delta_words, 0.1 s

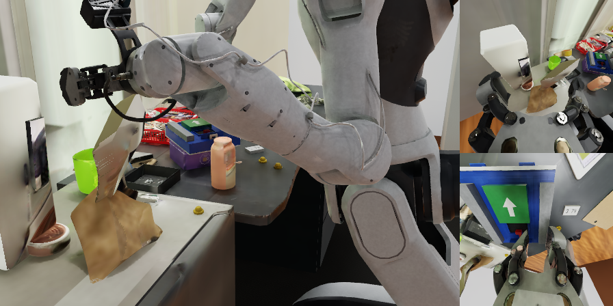R -37 409 1420, 0 100 0, 89 0 46, 36. L -221 188 843, -67 25 70, 72 1 69, 120. Camera 543, 0 35 94, 100 1 0

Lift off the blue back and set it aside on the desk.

R right 6 down 4 away 4 tipaway 0 open 1
